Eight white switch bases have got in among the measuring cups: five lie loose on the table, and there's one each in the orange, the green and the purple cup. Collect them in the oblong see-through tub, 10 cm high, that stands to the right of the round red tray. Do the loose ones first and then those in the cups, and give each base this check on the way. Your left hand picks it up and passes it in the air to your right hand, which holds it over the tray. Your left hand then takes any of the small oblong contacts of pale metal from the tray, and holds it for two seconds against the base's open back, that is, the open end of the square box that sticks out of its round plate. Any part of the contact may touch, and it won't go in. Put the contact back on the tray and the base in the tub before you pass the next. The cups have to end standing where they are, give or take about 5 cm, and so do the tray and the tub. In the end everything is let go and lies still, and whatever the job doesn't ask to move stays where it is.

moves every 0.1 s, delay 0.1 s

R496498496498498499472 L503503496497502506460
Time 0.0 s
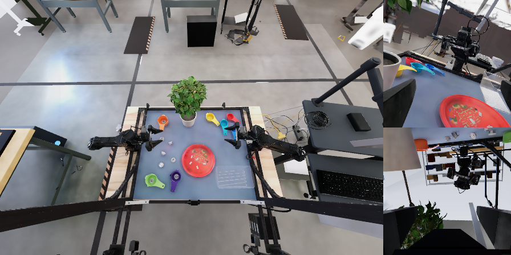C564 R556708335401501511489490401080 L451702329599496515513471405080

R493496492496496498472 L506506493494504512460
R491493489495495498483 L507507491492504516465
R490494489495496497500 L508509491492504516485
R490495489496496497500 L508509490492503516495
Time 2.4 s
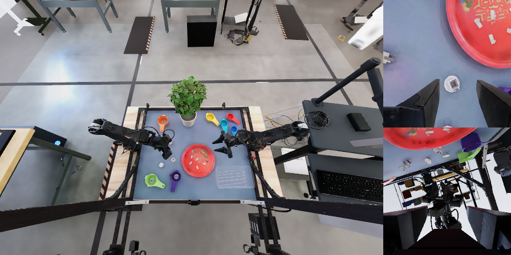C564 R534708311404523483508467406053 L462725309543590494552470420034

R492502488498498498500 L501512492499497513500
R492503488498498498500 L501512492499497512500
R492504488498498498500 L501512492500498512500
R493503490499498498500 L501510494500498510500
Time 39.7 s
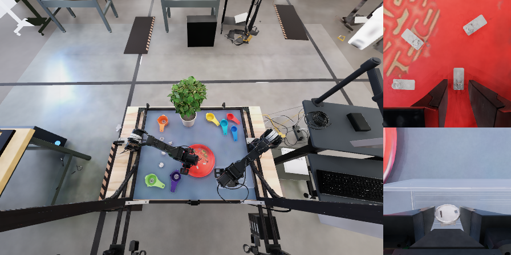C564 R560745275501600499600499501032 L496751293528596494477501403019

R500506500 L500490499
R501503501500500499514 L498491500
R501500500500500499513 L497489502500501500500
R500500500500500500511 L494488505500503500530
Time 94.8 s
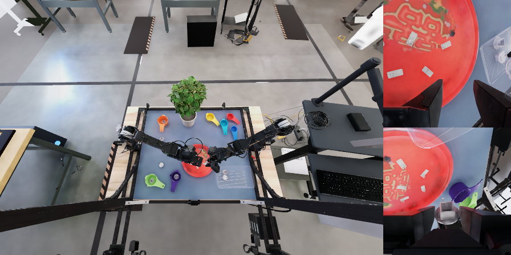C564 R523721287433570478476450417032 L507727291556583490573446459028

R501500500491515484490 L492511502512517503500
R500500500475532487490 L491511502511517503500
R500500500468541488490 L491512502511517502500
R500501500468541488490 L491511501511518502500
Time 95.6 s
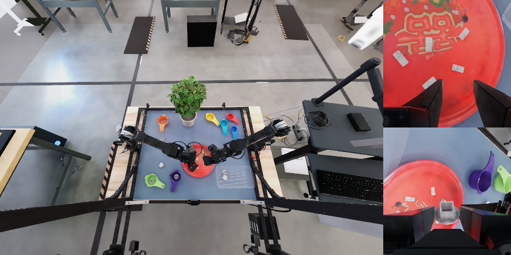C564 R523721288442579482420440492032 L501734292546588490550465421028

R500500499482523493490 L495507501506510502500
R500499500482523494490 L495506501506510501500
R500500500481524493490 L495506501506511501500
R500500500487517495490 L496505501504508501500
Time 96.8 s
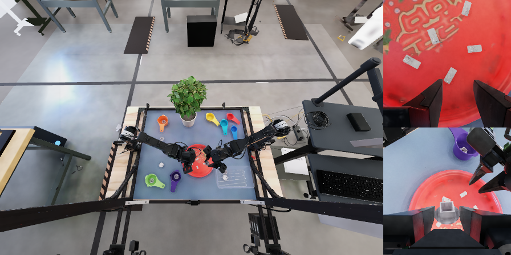C564 R523721288445581480445482581032 L496740293538592491518483403028

R500500500488516495490 L497504500507515502500
R499499500496505499490 L497505500508517503500
L497504500508519503500
L497503501508519502500
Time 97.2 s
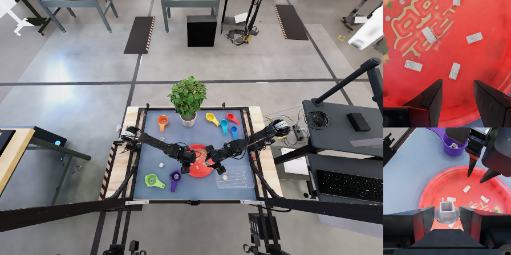C564 R523721288445581480457493590032 L495742293533594492496493400028

L497503501507519502500
L497504501507520502500
L498502500504512502500
L500500500502504500500
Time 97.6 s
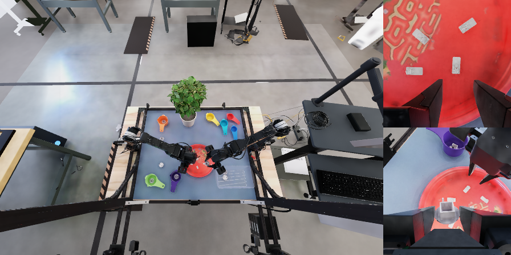C564 R523721288445581480457493590032 L494743293528596492471501404028

hold
hold
hold
hold
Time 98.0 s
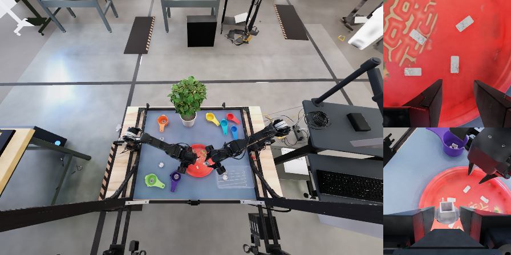C564 R523721288445581480457493590032 L494743293528596492472501404028

hold
L505507499500500500492
L509513498500500501492
L509514499500500500495
L507513499
L504511499
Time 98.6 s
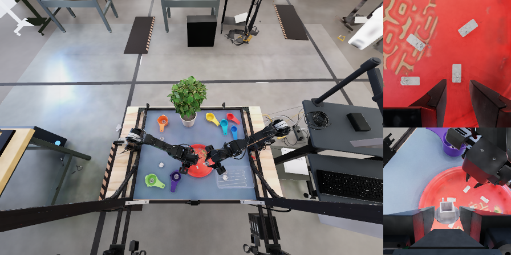C564 R523721288445581480457493590032 L497748293528596492472501404021

L501509500
L500507500
L500506500
L500505500
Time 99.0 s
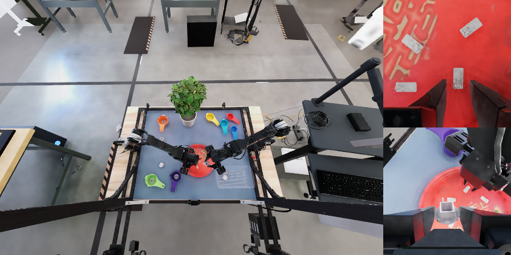C564 R523721288445581480457493590032 L497751293528596492472501404021

L500504500
L500502500500500500479
L500501500500500500479
L500500500500500500490
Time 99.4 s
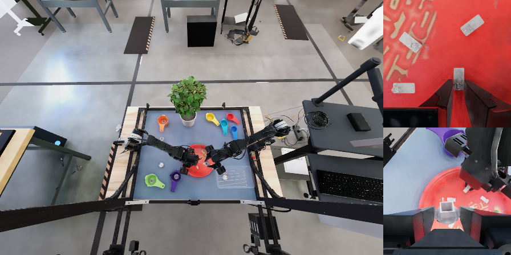C564 R523721288445581480457493590032 L497752293528596492472501404008

L500501500500500500494
L500500500500500500494
L500500500500501500494
L501490499500498499494
L502479499501495498494
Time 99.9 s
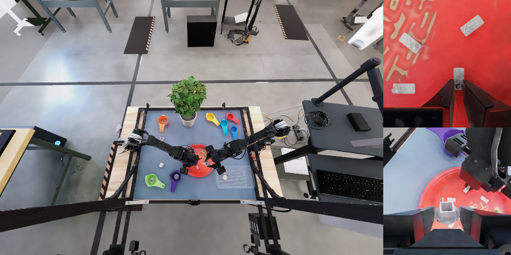C564 R523721288445581480457493590032 L497751293528596492472501404008

L508470495503489495494
L514466492504484492494
L516466489504482491494
L517466489503482490494
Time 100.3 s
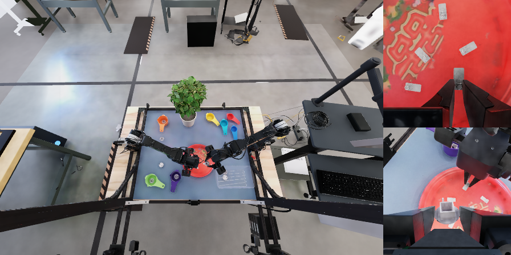C564 R523721288445581480457493590032 L502738289538593504491508401008

L517467489503482489494
L517467489503482489494
L516470491503483489494
L514473492502483488494
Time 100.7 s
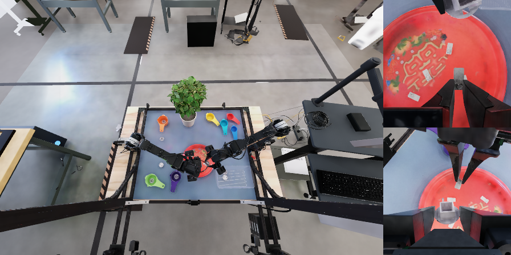C564 R523721288445581480457493590032 L509726285549585519517512402008

L512478493501484487494
L510481495501484487494
L508486496501484487494
L506488496501484486494
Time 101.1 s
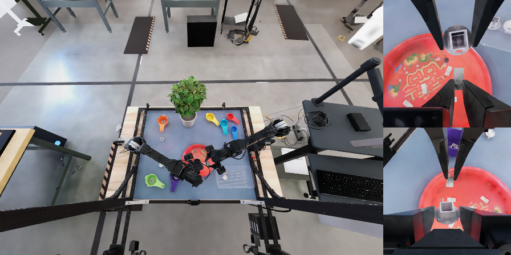C564 R523721288445581480457493590032 L514719282558575533540510409008

L505490497501485485494
L505490498501486484494
L503495500500492490494
L501499500500497497494
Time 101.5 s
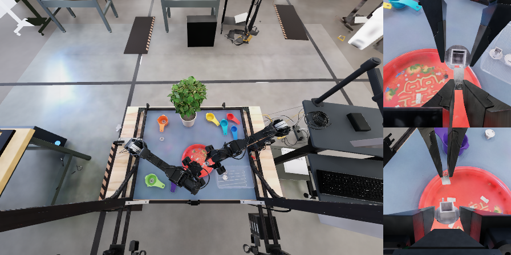C564 R523721288445581480457493590032 L516715281564562545557502418008

hold
hold
hold
hold
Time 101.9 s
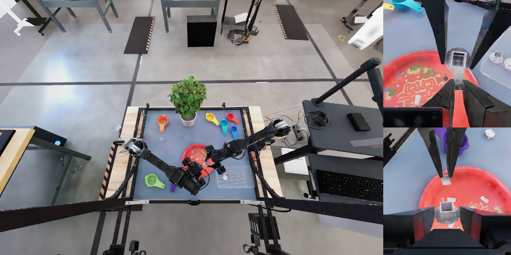C564 R523721288445581480457493590032 L516715282564562545556502417008

L506497505501500498494
L512495510502499496494
L510496508502499497494
L508500506502500496494
L509502505502500495494
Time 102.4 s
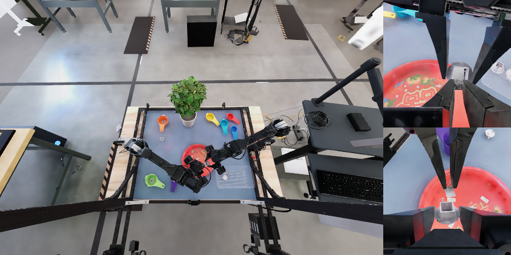C564 R523721288445581480457493590032 L519715284566558547557501418008

L507502504502500496494
L505502504502499498494
L504505503502499498494
L503503503
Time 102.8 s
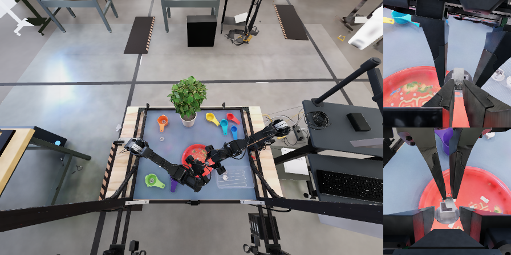C564 R523721288445581480457493590032 L522716286569554549557501418008

L502503502
L502503502
L502503501
L502503501
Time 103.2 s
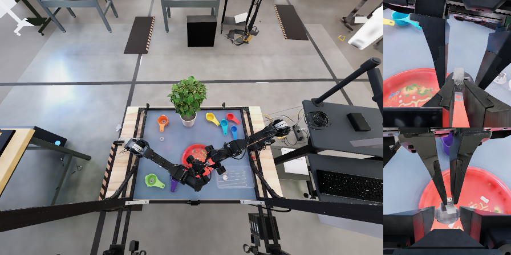C564 R523721288445581480457493590032 L523717287569553549558501418008

L502504501
L503504502
L503504501
L502503501
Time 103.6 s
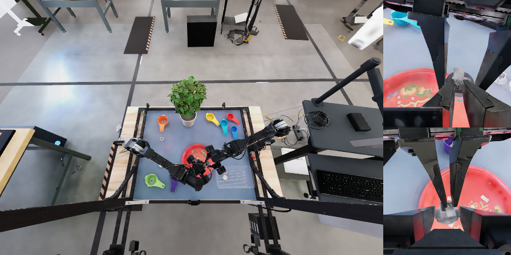C564 R524722289446582480457493590032 L524718287569553549558501418008

L501502501
L500502501
L500502500
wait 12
L500502501
L500502501
L500502500
hold
L500502500
hold
hold
hold
hold
hold
L500502501
L497497499
L493493497
L490491496500501502494
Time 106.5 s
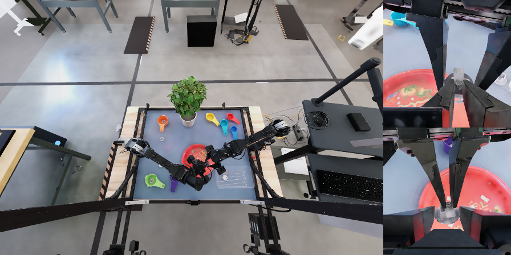C564 R523721288445581480457493590032 L523717287569553549557501418008

R501502500 L489490496499502503494
R507505499502498498490 L489496500499504505494
R513505497504496498490 L489502502500505506494
R512504497504497498490 L491506503500504505494
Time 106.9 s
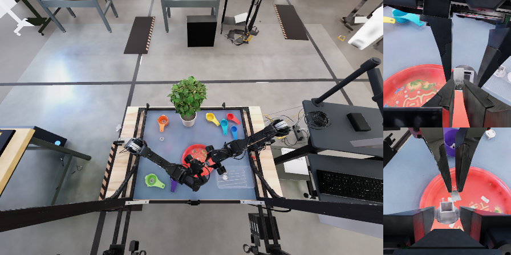C564 R525722288446582480455492589032 L518715287567558546554504416008

R512504497505497498490 L492507502500505506494
R513504496505496497490 L492510502499506507494
R515505496506494497490 L492512502499507508494
R512503497505495498490 L493509501500505506494
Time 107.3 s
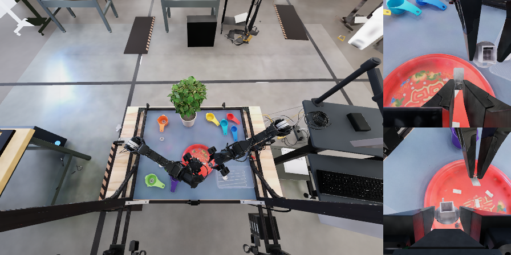C564 R530723286450585483449487585032 L515719287565565540547508412008

R512504497506495497490 L494509501500506507494
R513505496507494496490 L493511502500508508494
R514504495507493496490 L493513502499509509494
R514504496507493496490 L492514502499509509494
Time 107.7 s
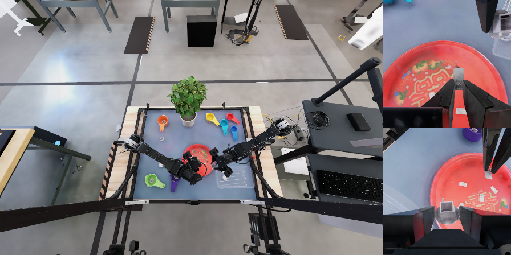C564 R535723285454588486442482579032 L512724288561572534537512408008

R515504496508493496490 L492512501499509509494
R515504496508492496490 L492512502499510510494
R514504496507491495490 L493512502499510509494
R514504496507491495490 L493512502498510509494
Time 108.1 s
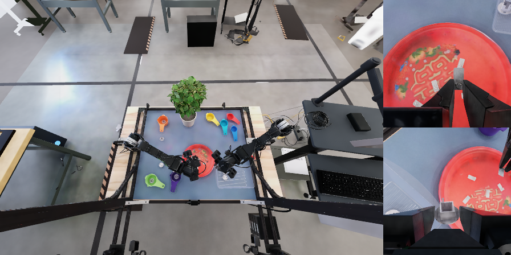C564 R540724283460591490432478570032 L509729289554580525523514404008

R515504496508491495490 L492513501498511509494
R515503495508491495490 L492512500498511508494
R515503495507491495490 L492513501499511508494
R515503496507490494490 L493512502498511508494
